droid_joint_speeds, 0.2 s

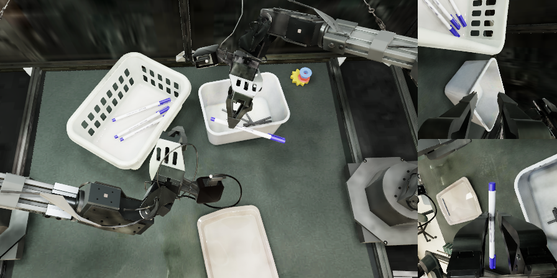R joints -39 12 7 34 77 -31, 152 -95 171, -47 31 -83, 82 -21 -54, 8. L joints -9 19 15 72 67 -26, 128 17 163, 82 -30 -48, 45 -18 87, 24. Camera -154 -27 796, 40 -2 -92, -5 -100 1

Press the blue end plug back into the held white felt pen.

[0.12, 0.22, -0.53, -0.07, -0.03, -0.16, 1.00, -0.20, -0.30, 0.41, -0.08, 0.14, -0.18, 0.52]
